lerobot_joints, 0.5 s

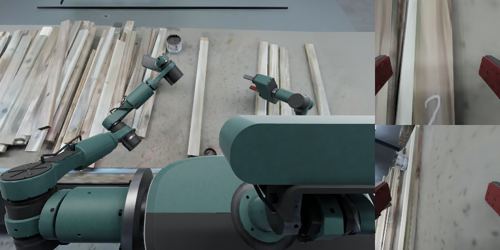R joints 123 -116 96 86 12 -65 -154, 583 -202 78, 74 52 -43, -6 -58 -82, 80. L joints -129 -100 133 -67 16 84 -30, 676 261 71, 60 23 -77, -10 -93 -36, 72. Camera -2 105 759, 45 0 -89, 0 -100 0
{"right_j1.pos": 123.2, "right_j2.pos": -115.5, "right_j3.pos": 95.7, "right_j4.pos": 86.4, "right_j5.pos": 11.5, "right_j6.pos": -64.7, "right_j7.pos": -153.9, "right_grip.pos": 93, "left_j1.pos": -129.3, "left_j2.pos": -99.9, "left_j3.pos": 133.4, "left_j4.pos": -67.0, "left_j5.pos": 16.0, "left_j6.pos": 84.2, "left_j7.pos": -30.0, "left_grip.pos": 84}

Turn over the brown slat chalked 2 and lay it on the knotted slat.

{"right_j1.pos": 123.2, "right_j2.pos": -115.5, "right_j3.pos": 95.7, "right_j4.pos": 86.4, "right_j5.pos": 11.5, "right_j6.pos": -64.7, "right_j7.pos": -153.9, "right_grip.pos": 93, "left_j1.pos": -128.3, "left_j2.pos": -98.6, "left_j3.pos": 133.3, "left_j4.pos": -65.8, "left_j5.pos": 16.1, "left_j6.pos": 80.7, "left_j7.pos": -30.2, "left_grip.pos": 84}
